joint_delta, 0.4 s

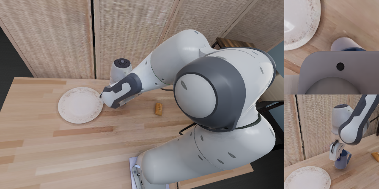R joints 0 7 22 -151 -8 158 39, 389 167 115, 1 0 -100, 55 -83 0, 4. Camera -1 251 804, 49 -30 -82, -16 -95 26

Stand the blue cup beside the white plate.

R513509514504482503467496
